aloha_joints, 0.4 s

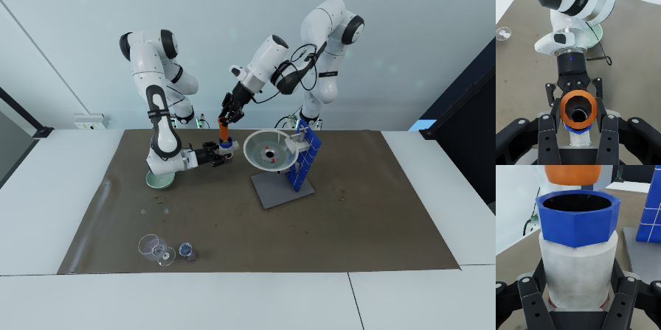R joints -6 18 12 -121 65 89 -141, 422 -109 142, -45 87 -20, 89 46 0, 66. L joints -74 -7 19 -115 -18 145 32, 421 -111 329, 22 -59 -78, -94 -35 -1, 44. Camera 1044 -33 878, -59 3 -81, 2 100 2
[-1.285, -0.116, 0.335, -2.010, -0.319, 2.531, 0.558, 0.50, -0.112, 0.307, 0.216, -2.120, 1.141, 1.547, -2.455, 0.76]

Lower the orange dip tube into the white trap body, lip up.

[-1.286, -0.120, 0.335, -2.059, -0.320, 2.576, 0.575, 0.04, -0.112, 0.307, 0.216, -2.120, 1.141, 1.547, -2.455, 0.30]
